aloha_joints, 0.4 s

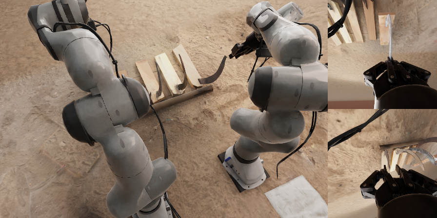R joints -54 -25 18 -144 40 117 -50, 407 -409 303, 32 34 -88, 4 93 38, 38. L joints 11 12 -12 -87 1 119 3, 713 251 444, 35 -2 -94, 5 100 0, 4. Camera -182 255 1132, 47 -22 -86, -42 -91 0
[0.188, 0.212, -0.201, -1.522, 0.026, 2.076, 0.059, 0.05, -0.937, -0.429, 0.307, -2.508, 0.695, 2.036, -0.880, 0.44]

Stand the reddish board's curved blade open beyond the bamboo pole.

[0.188, 0.210, -0.201, -1.524, 0.024, 2.077, 0.059, 0.00, -0.937, -0.429, 0.307, -2.508, 0.695, 2.036, -0.880, 0.43]
